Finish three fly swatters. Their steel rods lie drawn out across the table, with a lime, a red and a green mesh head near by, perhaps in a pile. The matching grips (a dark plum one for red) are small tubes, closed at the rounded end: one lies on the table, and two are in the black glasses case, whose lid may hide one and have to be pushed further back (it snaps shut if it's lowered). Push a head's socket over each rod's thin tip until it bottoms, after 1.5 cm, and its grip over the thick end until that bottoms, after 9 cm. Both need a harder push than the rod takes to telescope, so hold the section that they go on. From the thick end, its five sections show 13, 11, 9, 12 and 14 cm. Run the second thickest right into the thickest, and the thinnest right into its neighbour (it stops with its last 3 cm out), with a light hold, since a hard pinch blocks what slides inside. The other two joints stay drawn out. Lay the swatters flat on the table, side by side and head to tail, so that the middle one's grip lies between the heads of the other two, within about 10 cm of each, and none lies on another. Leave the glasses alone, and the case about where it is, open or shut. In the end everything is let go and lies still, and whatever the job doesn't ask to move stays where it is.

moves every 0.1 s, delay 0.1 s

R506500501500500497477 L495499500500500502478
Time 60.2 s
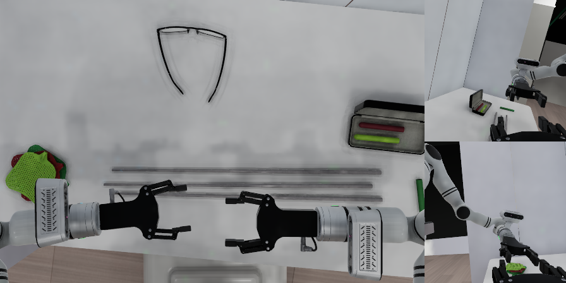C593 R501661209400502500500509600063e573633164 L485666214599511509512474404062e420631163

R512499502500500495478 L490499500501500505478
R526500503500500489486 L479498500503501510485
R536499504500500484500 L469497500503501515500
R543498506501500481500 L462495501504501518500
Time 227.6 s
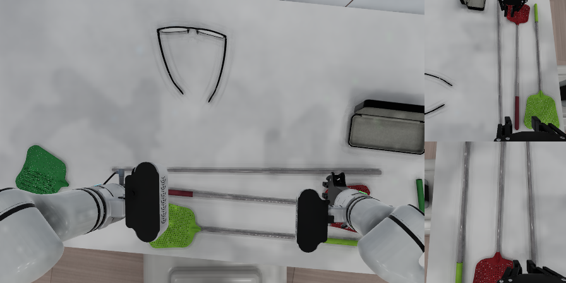C593 R557705216499600500503500600017e590615176 L472679220528596494500494400039e411602188

R554500510500500500500 L541510506498500497500
R553500509 L540510505497501497500
R551500510501500500500 L540510505497501498500
R538503507 L536508503498500498500e535505504
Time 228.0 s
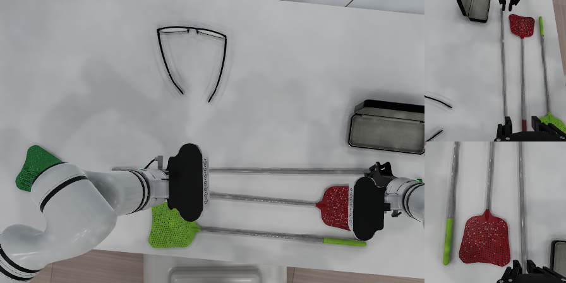C593 R578705221499600500501500600017e597611173 L487683224532594491500491400039e423604193

R527506505 L532507502e530505502
R511507503 L520506501499501499500
R503506502 L514503500
R497503502 L507502500
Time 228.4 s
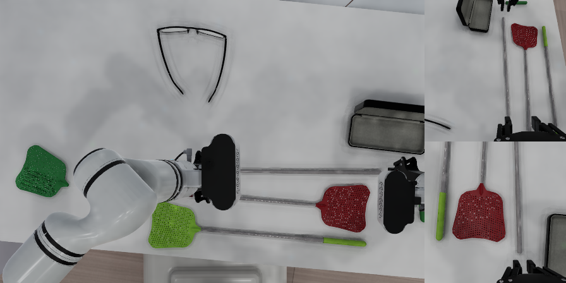C593 R588707223500600501502499600017e598609172 L497685225533594489499489401039e434605194

R498501501 L504501499
hold
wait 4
R498501500
R496502500
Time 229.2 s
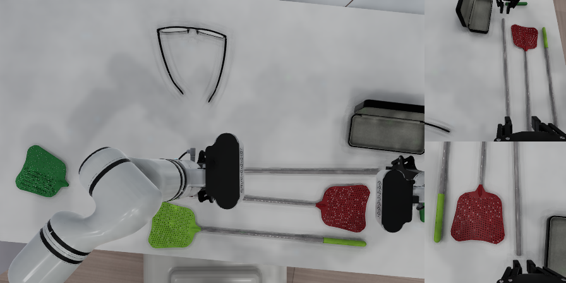C593 R587708223499600501502499600017e597610173 L498685225534594489499489401039e435605195

R494502500
R494503500
R495503501499499499500
R495503501
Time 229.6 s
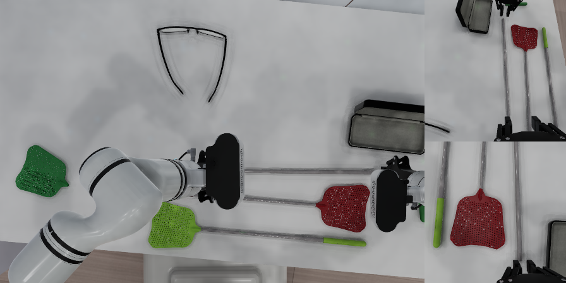C593 R585709223499600500502500600017e596610173 L498685225534594489499489401039e435605194

R494502501
R495502499
R495502500
R494503500
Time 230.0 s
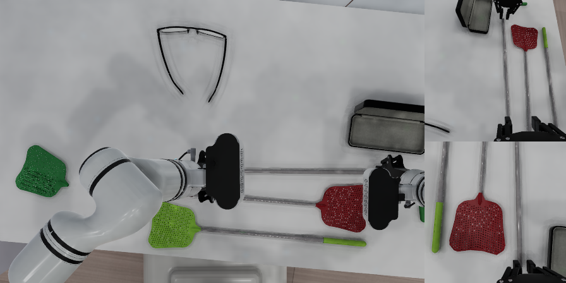C593 R583710223500600500501500600017e595611174 L498685225534594489499489401039e435605194

R495503500
R495503501
R494503501
R495503501
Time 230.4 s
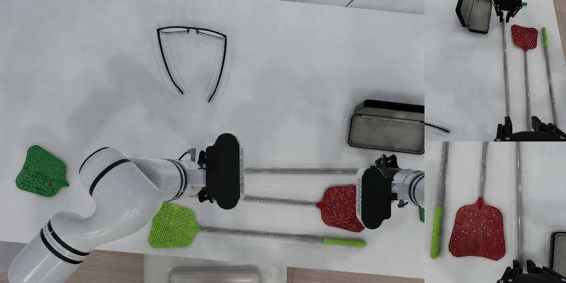C593 R580711223500600500501500600017e594612175 L498685225534594489499489401039e435605194

R496504500500499499500
R497505501
R498506500
R500507500
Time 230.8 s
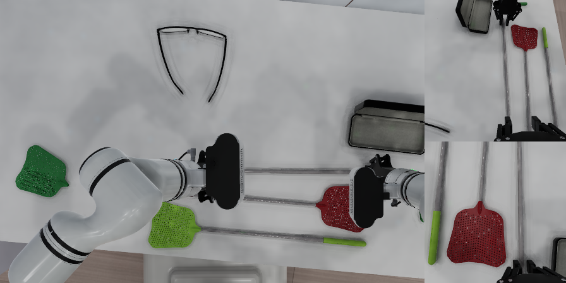C593 R578713224500600500501500600017e592613175 L498685225534594489499489401039e435605194

R501506500
R501504500
R501503500
R501503500
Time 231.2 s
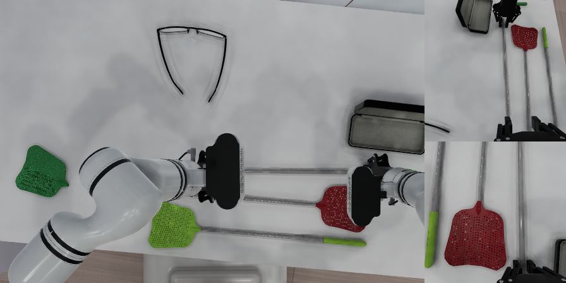C593 R578715224500600500501500600017e591614175 L498685225534594489499489401039e435605194

R501503500
R500500500
hold
hold
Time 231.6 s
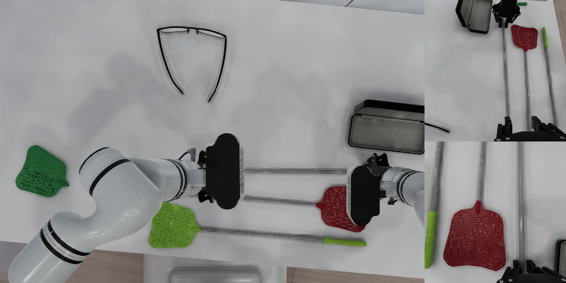C593 R578715224500600500500500600017e591614176 L498685225534594489499489401039e435605194

hold
hold
R503502499500500500483
R505504498500500500483
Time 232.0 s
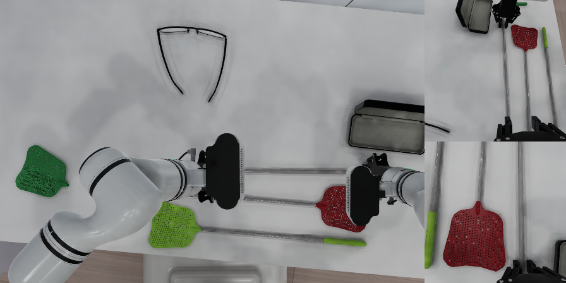C593 R578715224500600500500500600013e591614176 L498685225534594489499489401039e435605194

R503503499500501500492
R502502499500501500492
R502502498500501500492
R502502498
R502502498
R502502498
R502502498
R502502498
R502499498
R502496498
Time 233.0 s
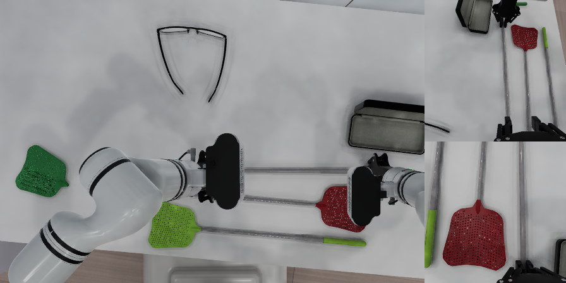C593 R578715224500600500500500600009e591614175 L498685225534594489499489401039e435605194

R502488499
R500481501
R492478502503500500492
R484478502505500500492
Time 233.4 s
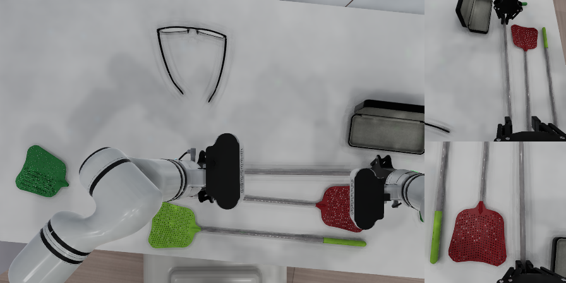C593 R578710223500600501501499600009e593613175 L498685225534594489499489401039e435605194

R473482502507500500492
R464486503509500499492
R455490502511499499492
R452491502511499499492
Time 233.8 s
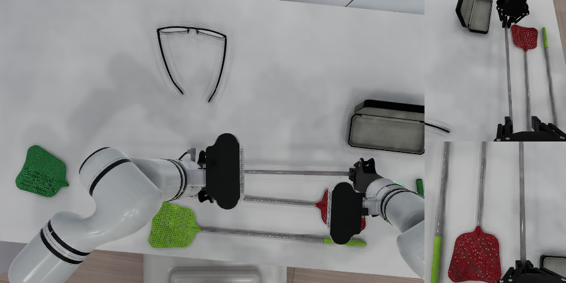C593 R565703224500599512502488599009e595613172 L498685225534594489499489401039e435605194

R451491502511499500492
R450491504512499500492
R448490504512499499492e471523502
R447490504512498499492e466523503
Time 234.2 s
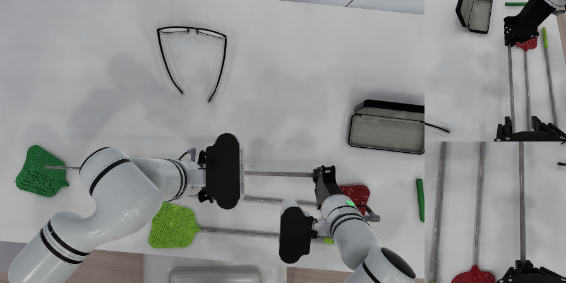C593 R545699224501596529502471596009e589620172 L498685225534594489499489401039e435605194

R451491503511498500492 L501502500
R459492503510499500492 L502505500
R472493503507500500492 L504512499
R481495502504499500492 L506517498
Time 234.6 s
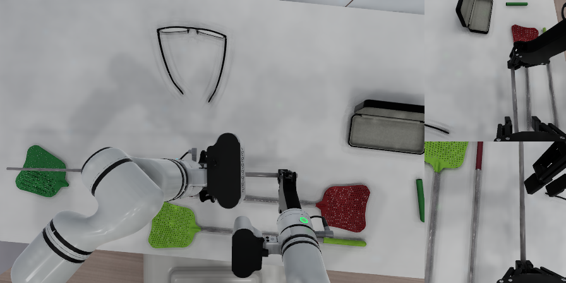C593 R528696225501591542501458591009e577626173 L499687225534593489499489401039e436605194

R492498501e498493511 L507519496
R497499500e503489512 L507519496
R502498503 L505515497
R501499502 L503510498
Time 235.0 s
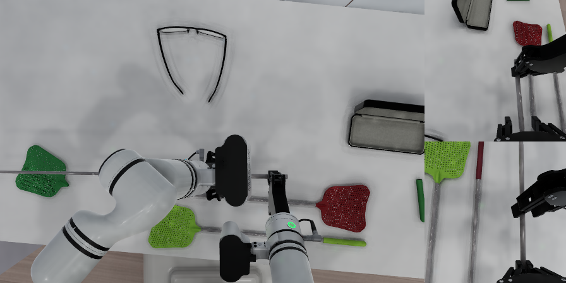C593 R525696225501590544501456590009e575625176 L502694224534593489499489401039e440608193

L501504500
Re502496504
Re502496504
hold
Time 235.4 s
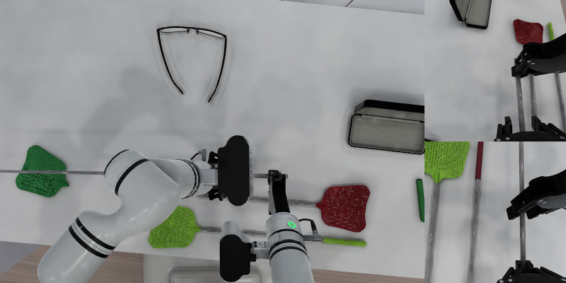C593 R524695225500590545501455590009e575624176 L502696224534593489499489401039e441608193

hold
hold
L500501500500500500461
L500502500500500500461
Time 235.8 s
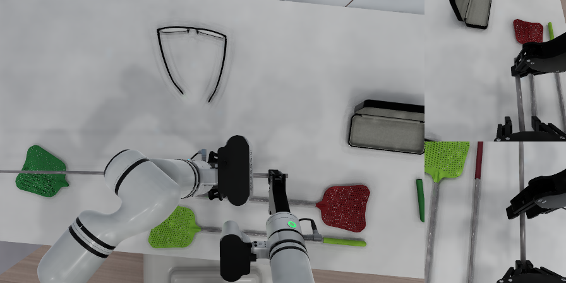C593 R525695225501589545501455589009e575624177 L502696224534593489499489401033e441608193

L501501500500500500473
L501500500500500500492
L500500500500500500492
L500500500500500499492
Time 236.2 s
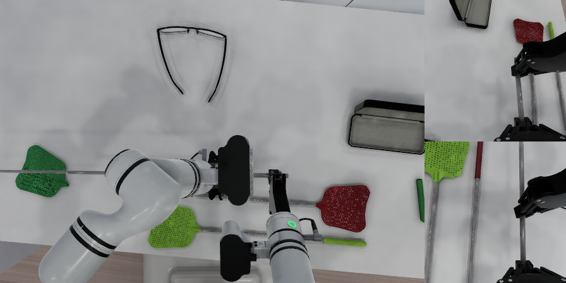C593 R525695225501589545501455589009e575624177 L502696224534594489499489401009e441608193

hold
hold
hold
R500500501500500501515
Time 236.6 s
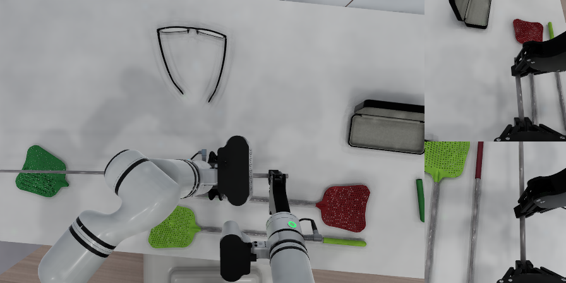C593 R525695225501590544501456590009e575624177 L502696224534593489499489401009e441609192

R500500501500500501515
R500500500500500500513
hold
hold
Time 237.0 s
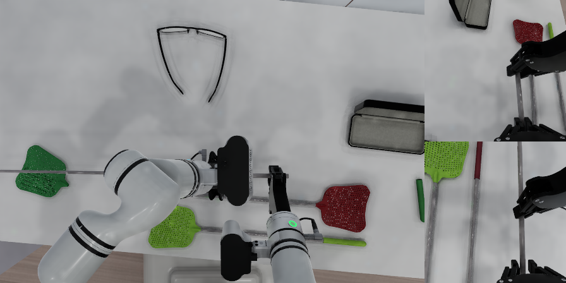C593 R525695225500590545501455590023e576624177 L502696224534593489499489401009e441609192

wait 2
R503497499
R505495497
R517492493499503501500
R526491490498506502500
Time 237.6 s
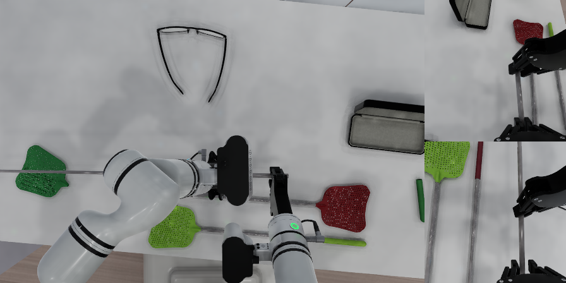C593 R526694224499590545501455590023e578623176 L502696224534593489499489401009e441609192

R541497488495514505500e532492484
R548503485493520508500e537492475
R555506484492524509500
R554509482492525510500
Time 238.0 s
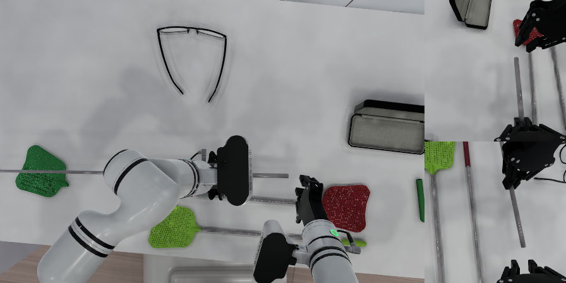C593 R541693220500593538524463590023e589621169 L502696224534593489499489401009e441609192

R555509482491526509500
R555509481491527508500
R555509482491527507500e516495469
R555510480491527506500e512496472
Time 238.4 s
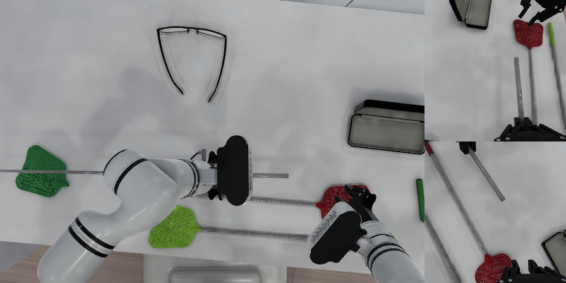C593 R563696214500597526559479578023e601618157 L502696224534593489499489401009e441609192

R553509480491527506500
R552508481491527505500
R553508483491528504500
R552508482491528504500
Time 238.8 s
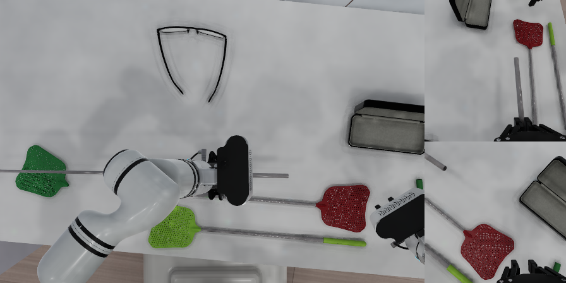C593 R585699208500599513586493551023e605615149 L502696224534593489499489401009e441609192

R549508483492526502500
R545509484492524501500
R530512490494516501500
R518513496497510501500
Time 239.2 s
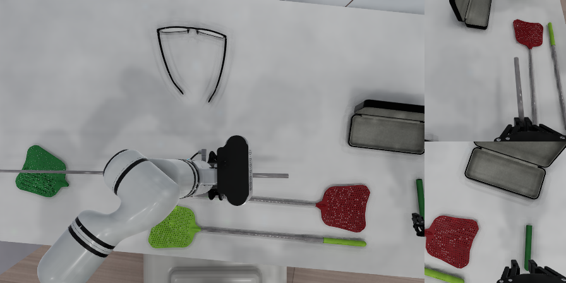C593 R604704202500600501598499518023e607614149 L502696224534593489499489401009e441609192

R505511500500504501500e494507502
R501508501
R499505500
R501502499
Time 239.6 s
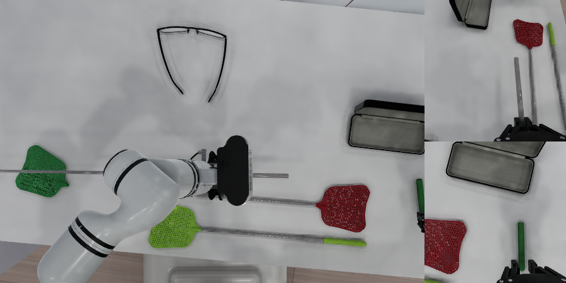C593 R607707202500600500599500513023e605615150 L502696224534593489499489401009e441609192

hold
hold
R501502500
R501504500
R502506500
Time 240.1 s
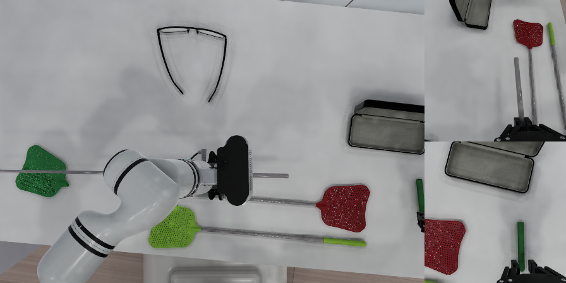C593 R607708202500600500599500512023e605615150 L502696224534593489499489401009e441609192

R502507501
R502506501
R501506501
R501507501
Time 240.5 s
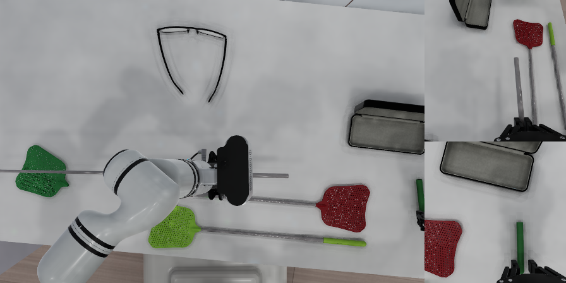C593 R608711202500600500599500512023e605616150 L502696224534593489499489401009e441609192

R500505501
R499504501
R500506501
R500506500
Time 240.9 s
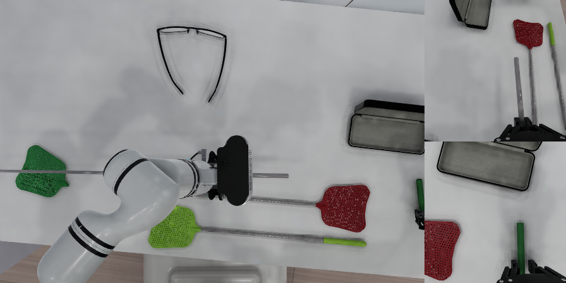C593 R608713202500600500599500512023e604617151 L502696224534593489499489401009e441609192

R499504501
R500503501
R500503501
R500502500
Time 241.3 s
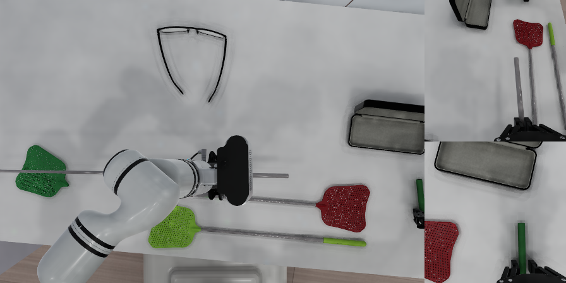C593 R608714202500600500599500512023e603618151 L502696224534593489499489401009e441609192

R499502500
R500502500
R500503500
R500500500
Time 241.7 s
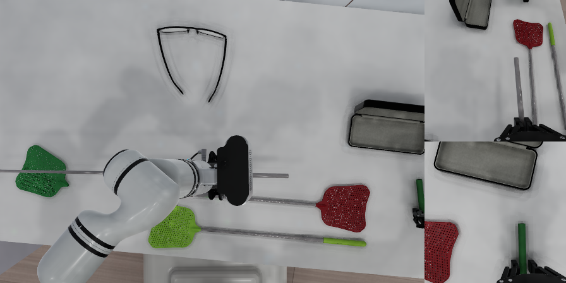C593 R608715202500600500599500512023e603618151 L502696224534593489499489401009e441609192

hold
R500499500
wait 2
R500501499500500500477
R500502498500500500477
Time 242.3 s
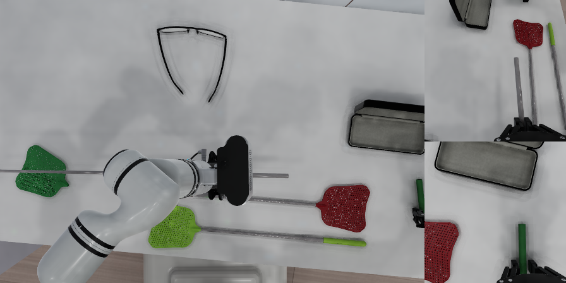C593 R608715202500600500599500513018e603618151 L502696224534593489499489401009e441609192

R500502499500500500488
R500501499500500500489
R500501499500500500489
R500501499500500500489
R500498499
R500494499
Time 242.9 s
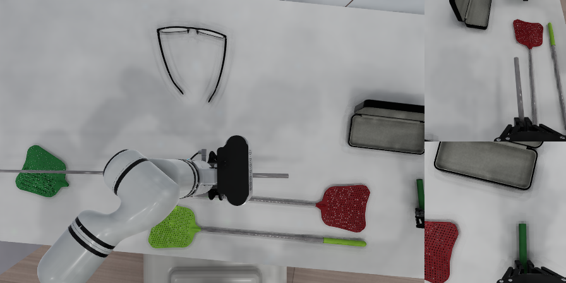C593 R608715202500600501599500513011e603618151 L502696224534593489499489401009e441609192

R499485500
R498479502501498500490
R491480506503491499490
R484483509505485499490
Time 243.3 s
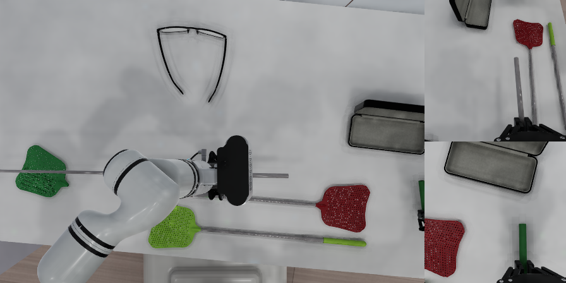C593 R607709202500600502599500517012e605616150 L502696224534593489499489401009e441609192

R476488512506479498490
R473490513507475497490
R470491516508473497490
R470492516509474496490
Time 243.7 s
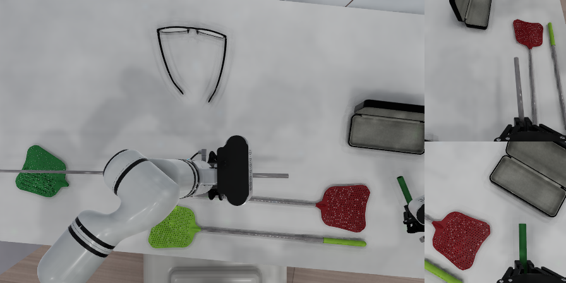C593 R596704207500599511588495547012e606616147 L502696224534593489499489401009e441609192

R470492516509474495490
R469492516508474494490
R470491517508474493490 Le501495503
R468490519509474493490 Le501495503
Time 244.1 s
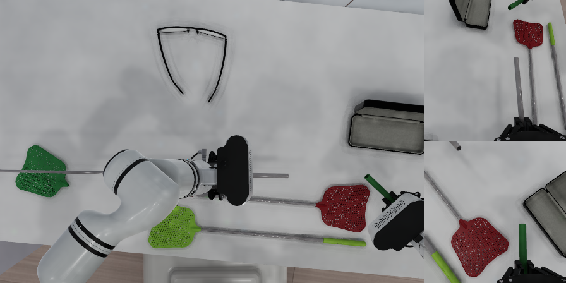C593 R583701213501597523564481575012e605616146 L502696224534593489499489401009e441609193

R468490519509474492490e493508506
R468491518509475491490e492509508
R467491517508476490490
R467490518508475490490
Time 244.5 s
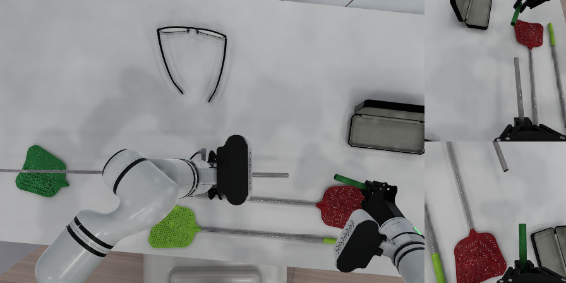C593 R570698219502593536530466589012e603619149 L502696224535593489499489401009e440608193

R470491517507480492490
R473494513505486494490
R477496508503492496490
R480497504502496499490
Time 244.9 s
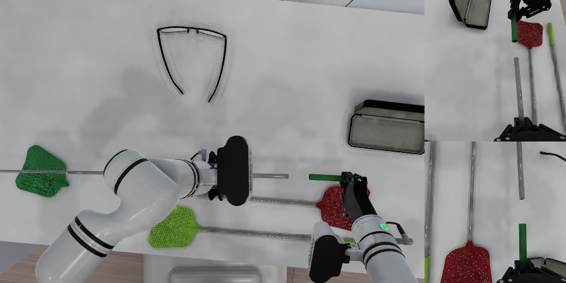C593 R559695224501590544503456590012e600620154 L502696224534593489499489401009e440608193

R486498502
R491499501
R496499501
R498499501
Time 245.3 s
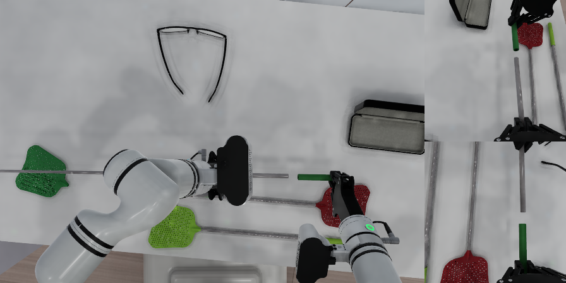C593 R554695224501590545501455590012e597622157 L502696224534593489499489401009e440608193

R499499501
R499499501
R499499501
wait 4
R498500501
R497500501500500499490
R495500501
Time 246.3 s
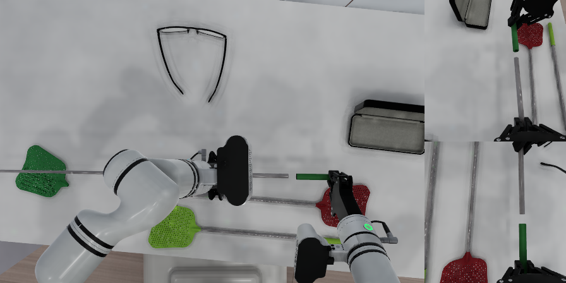C593 R554695224501589545500455589012e596622157 L502696224534593489499489401009e440608193

R495500501
R495500501499501499490
R497500501
R496500501
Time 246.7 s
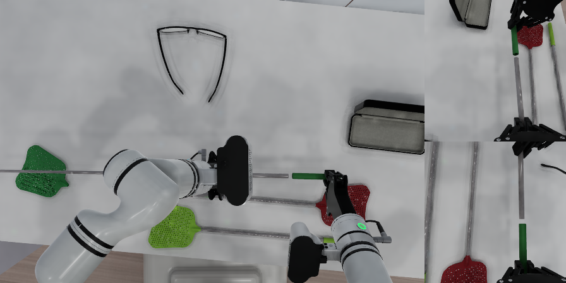C593 R551694225502590544500456590012e594623159 L502696224534593489499489401009e440608193

Re502496505
Re503496504
R502500501
hold
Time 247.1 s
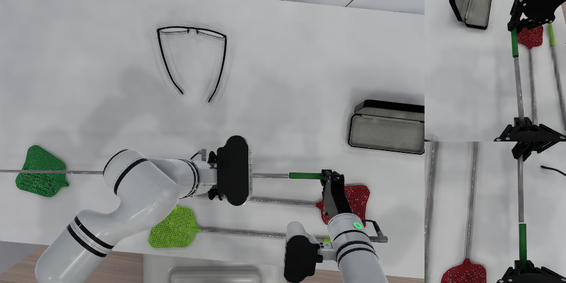C593 R550694225502590544501456590012e594623161 L502696224534593489499489401009e440608193

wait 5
R500501499500500500504
R499501499
R498501499
R498501499
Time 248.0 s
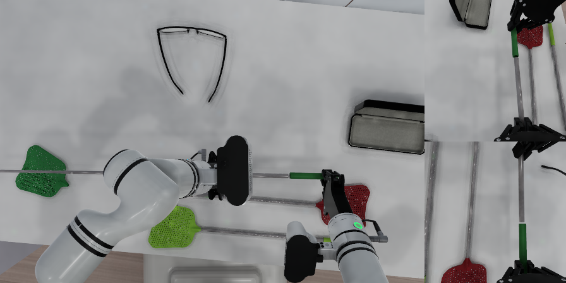C593 R550694225502590544500456590012e594623161 L502696224534593489499489401009e440608193

R497501500
R496500500e500497506
R495500500e500496507
R495499501
